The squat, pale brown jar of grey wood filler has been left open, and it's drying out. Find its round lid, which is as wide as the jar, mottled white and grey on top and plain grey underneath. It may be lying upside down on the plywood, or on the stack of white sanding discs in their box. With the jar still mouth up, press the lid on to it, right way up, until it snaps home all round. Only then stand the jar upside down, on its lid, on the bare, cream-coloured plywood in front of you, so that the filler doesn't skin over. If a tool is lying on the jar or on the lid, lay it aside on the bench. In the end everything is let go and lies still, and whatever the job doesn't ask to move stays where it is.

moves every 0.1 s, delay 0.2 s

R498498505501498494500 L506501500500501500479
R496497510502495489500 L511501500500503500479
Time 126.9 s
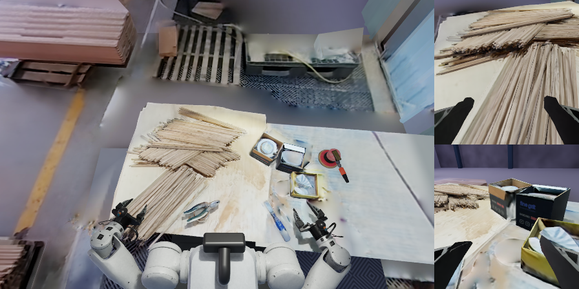C565 R602791301462527589592505538082e569766191 L401789305528558576593502464083e437772201

R489492522505489477500 L524503499499506500488e498488483
R485489530507485467500 L534505498499508500500e498484477
R482485536509482462500 L541508496498511501500
R481485537509481460500 L543507497498511501500
R480485538509481460500 L543506498498510500500e498486483
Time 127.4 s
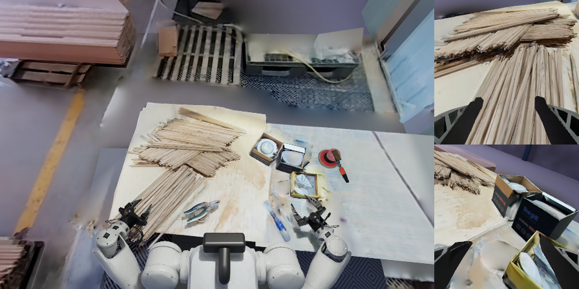C565 R599789312461540583576462553082e576766195 L414790304536559572589503454062e437768196

R480485538509480460500 L544506498499510500500e494483482
R480487538509478461500 L544508495498511501500
R479488538509477462500 L544507496498511500500
R480492538508476463500 L543506498499511500500
R479493538507475464500 L543505499499511500500e490491495
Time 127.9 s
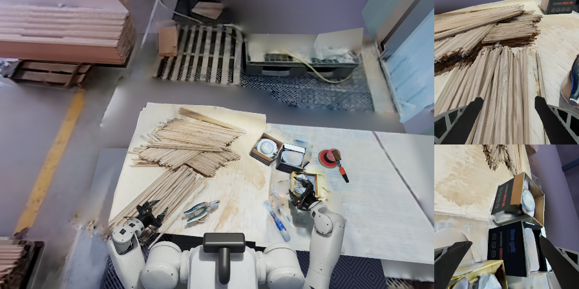C565 R591783331468556576508421561082e593763207 L435793303548561564579502439062e436763190

R480497538506473465500 L543505498499511500500e487491495
R481499538505472466500 L543506496498511501500
R482503538504471466500 L543506497499511501500
R482504539503470466500 L543504498499511500500
R483506538502470467500e517465563 L543504499499511500500
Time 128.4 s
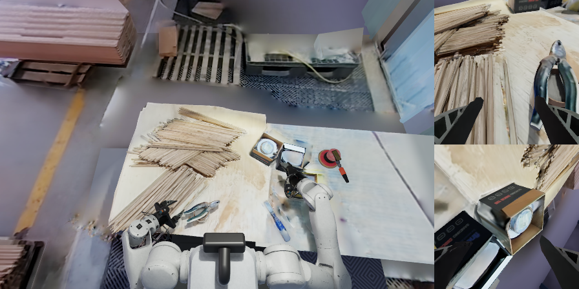C565 R583782351474569567433437539082e610753230 L457796301558562553566501425062e433761190

R485504539501470467500e499484564 L543503500500511500500
R485504538501471468500 L542503500500510500500
R482500540502471471500 L540503500500510500500
R485501529501479480500 L529501500500508500500
R495499519501488486500 L519501501500505500500
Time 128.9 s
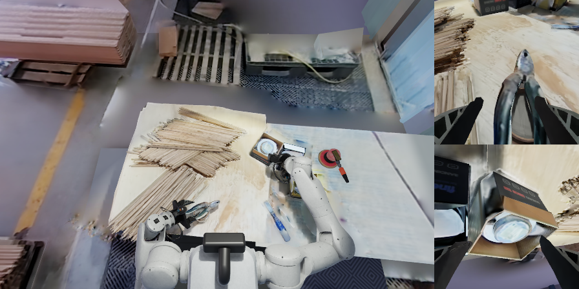C565 R574786369484582556401487490082e614744256 L477798300566563540552500415062e429763194

R500500508501495493500 L508501501
R501500502500498497500 L503500501
hold
hold
hold
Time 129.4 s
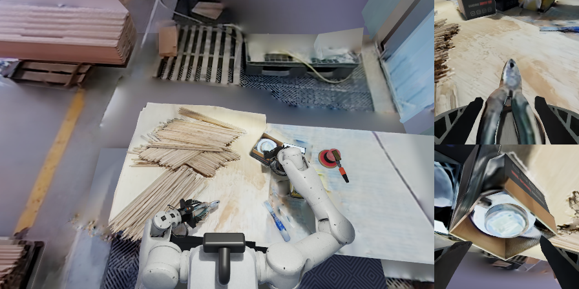C565 R573786374489583555402500480082e613738266 L482799300568563537548500413062e427765197

hold
R500503502 L502501501
R499505504 L504502501
R496512508500502500500 L508504502
R495517512e495496511 L512506504500501500500
R494522514500502501500e494495513 L515507505
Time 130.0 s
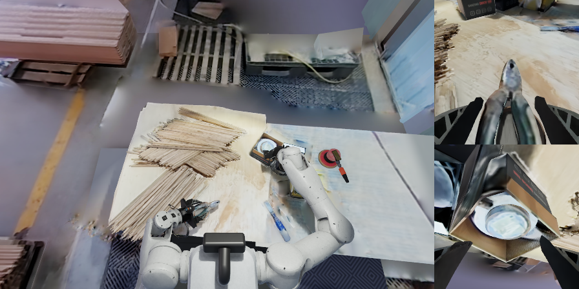C565 R573788376490583555402501481082e612738268 L483800300568563537548500412062e427766198

R496521515 L516507505501502499500
R496518512 L515507505
R496514509500501500500 L513506505
R498511508e496495509 L510505504
R497511508e497492509 L507504504
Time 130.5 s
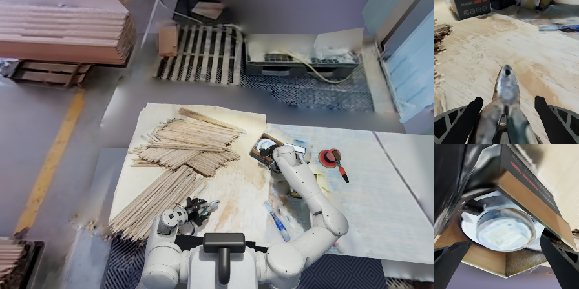C565 R572798382491583555401500483082e609738273 L490803302569563536546500411062e428769201

R500509507 L506504504
R499509507 L506504504
R497507505 L504503502
R498505503 L502501501
R499501502e500494504
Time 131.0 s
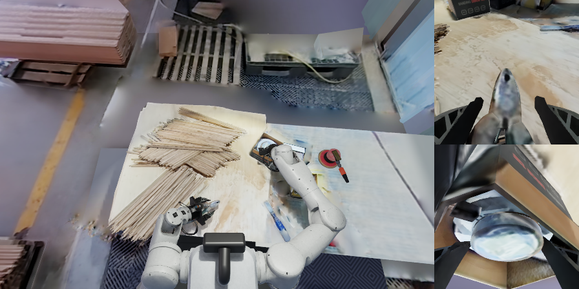C565 R571803385491583555401500483082e608737276 L493806304569563536546500411062e429770203

Re501493503
hold
hold
hold
hold
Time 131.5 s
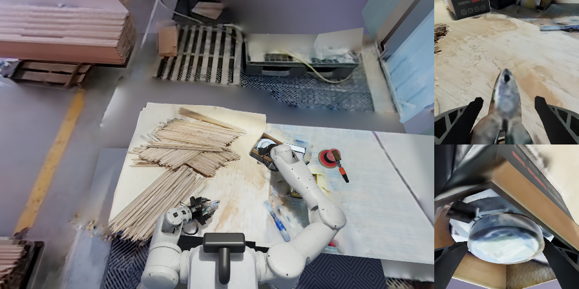C565 R571803385491583555401500483082e608736277 L493806304569563536546500411062e430770203

R500500500500500500460 L501500500500500500460
R500500500500500500460 L501500500500500500460
R500500500500500500460 L500500500500500500460
R500500500500500500460 L500500500500500500470
R500500500500500500460 L500500500499500500470
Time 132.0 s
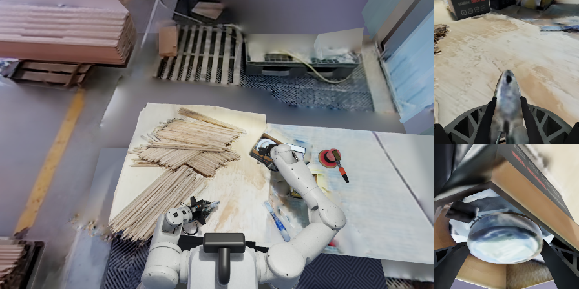C565 R571803385491583555401500483076e608736277 L494806304569563536546500411030e430770203

L500500500499500500470
hold
hold
hold
hold
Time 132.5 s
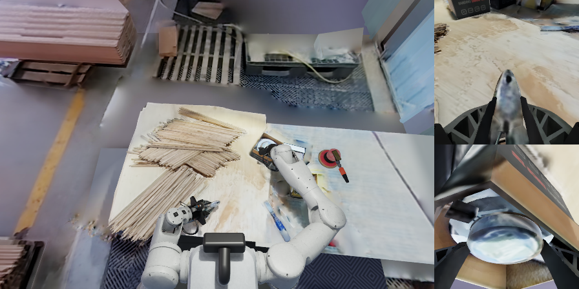C565 R571803385491583555401500483076e608736277 L494806304569563536547500412030e430771204

R500496500 L500495500
R500491500 L500489500
R500479500 L506481507501501500490
R499469501 L512477513
R499467496501497500490 L529485530502504500490
R500470489501495500490e513479492 L542495543502506500490
R503480473500490500490e521476479 L549498551502506499490
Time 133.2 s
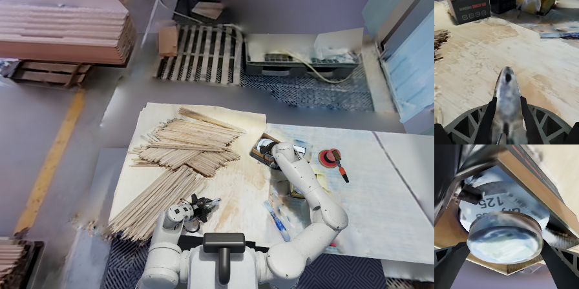C565 R571793385490583555402500482076e611732274 L499800308569564534545498411030e431774214

R504488460500484499490 L549497552502506499477
R506495451500482499490 L546504548502505499500
R504494450500482500490 L542509545502504500500e535507549
R500500500500500500490 L500500500500500500500
R500500500500500500490 L500500500500500500500
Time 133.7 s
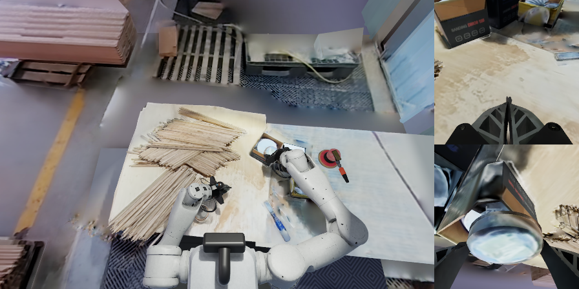C565 R572787365476583551410500457076e619724263 L521804331571564529537500407000e439783239

R494498491500494501490 L501509504
R507500491 L507504507
R497500499 L501498502
R498500500
R498500500
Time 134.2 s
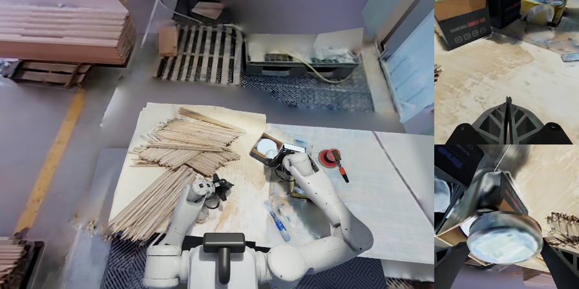C565 R573787365476583551410499457076e620722260 L521804331571564528537500407000e441783243

R498500500 L494500499499501502540
L488501497499502504540
L471502494498504509540
L458503490496506513540
L446502491496507517539
L442502491496508518524
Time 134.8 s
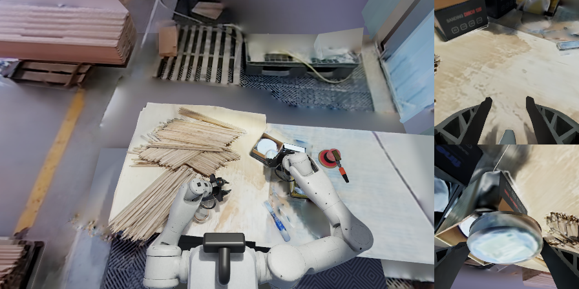C565 R572787365475583551410499457076e620722260 L512805328566572521531500405058e433780246

L444502492497507517508
L448503492497506516500
L464502494497505512500e463471513
L476500497498503508500e470474512
L486500500500501504500
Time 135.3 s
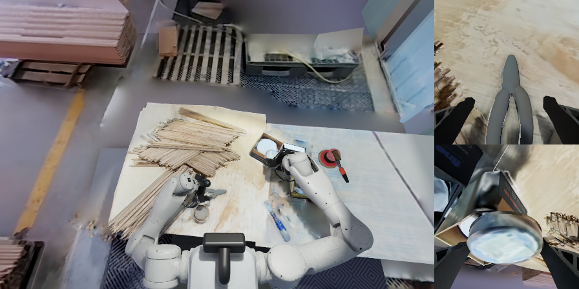C565 R572787365475583551410499457076e620722260 L488807323547588509519500402081e415770254

L494500501
hold
hold
hold
L500505499500501501500
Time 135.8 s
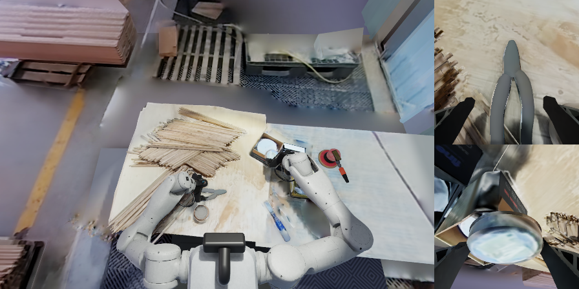C565 R572787365475583551410499457076e620722260 L484807323544590509519500402081e409765256

L501509498500502501500
L504520496499505501500
L506528495499507501500e498497504
L508527495499505501500e497496505
L504522499500503502500
L506517500
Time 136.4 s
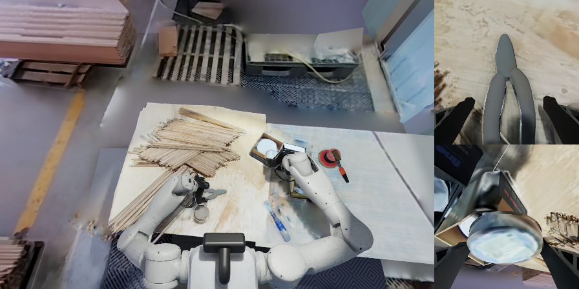C565 R572787365475583551410499457076e620722260 L486816322543590505511501401081e410766256

L507514500
L506510500
L504507499
L502504499e498497503
L501502499e497496503
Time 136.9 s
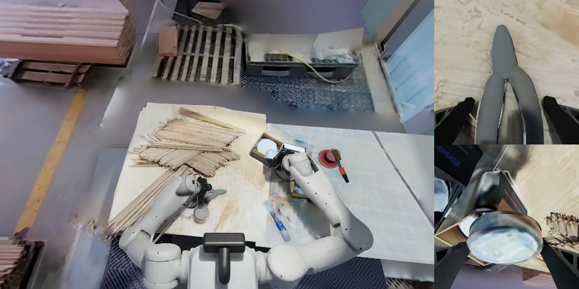C565 R572787365475583551410499457076e620722260 L489822322542591505510501400081e411766257

hold
hold
hold
hold
L500500501500500500460
L500500500500500500460
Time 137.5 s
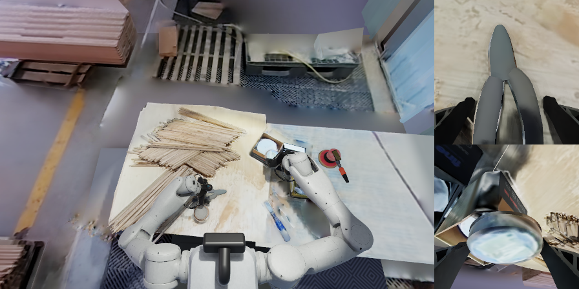C565 R572787365475583551410499457076e620722260 L489822322542591505509501400081e411766258

L500500500500500500460
L500501500500500500460
L500501500500500500460
L500501500500500500460
hold
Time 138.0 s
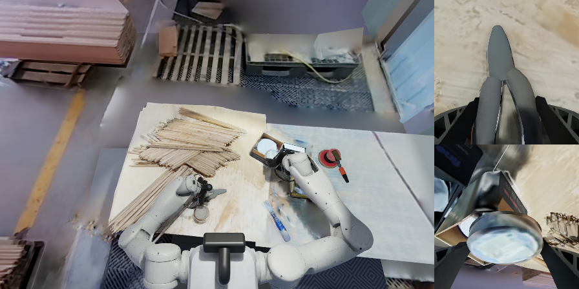C565 R572787365475583551410499457076e620722260 L489822322542590505509501400064e411766258

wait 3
R499500497 L500497500
R497500493500499500490 L499494500
R494500484500497500490 L501486501
R492500477500495500490 L502482501499500500460
R490501472500494500490 L518487508500499499465
R489501471500494500490 L532493518501498499479
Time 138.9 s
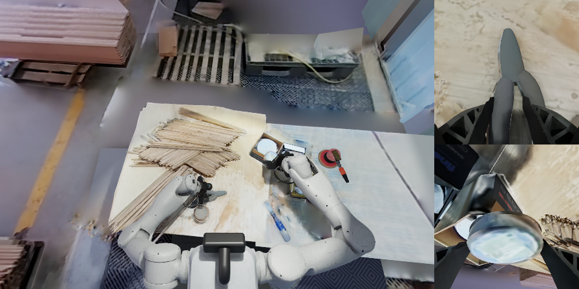C565 R570786360474583550412500453076e621722257 L489818322542591504510500400021e411765259

R500500500500500500490 L500500500500500500495
R500500500500500500490 L500500500500500500500
R499499498 L499504501
R499499495 L510499501
L502499501
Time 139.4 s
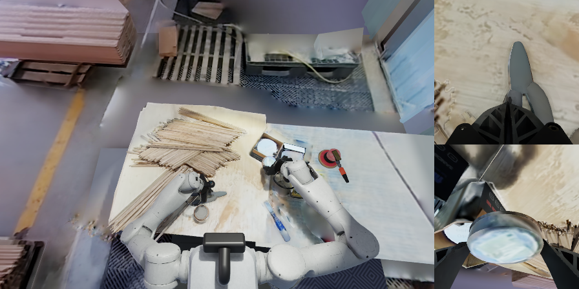C565 R567786354472583549414500450076e622720253 L494817325542591505512500401000e413766262

hold
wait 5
L501500499500499499540
L503500498500499498540
L504500497500499498540
L504500497500499498523
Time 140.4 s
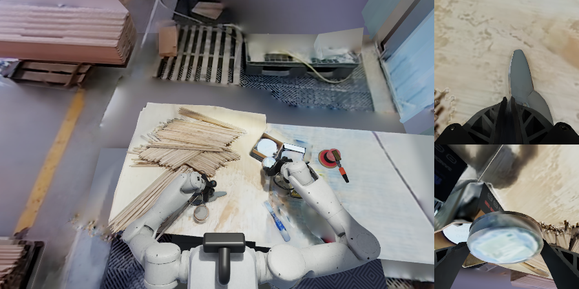C565 R568786354472583549414500450076e623720253 L495817325543590506513500401030e414766263

L504499497500499498511
L503500497500499498500
L504500497501499498500
L504500497501498498500
L504500496500499497500
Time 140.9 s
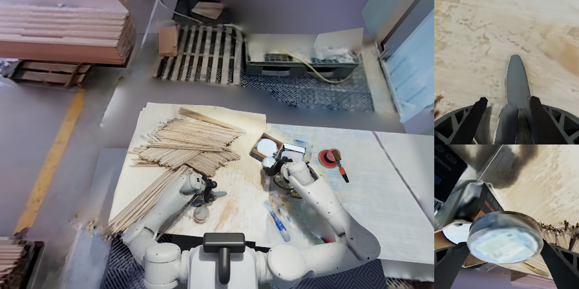C565 R568786354472583549414500450076e623720253 L496817324545589507515501401053e414768260

L503500497
L503500498500499498500
L504500498500498498500
L504500496500498497500
L504500497500498497500
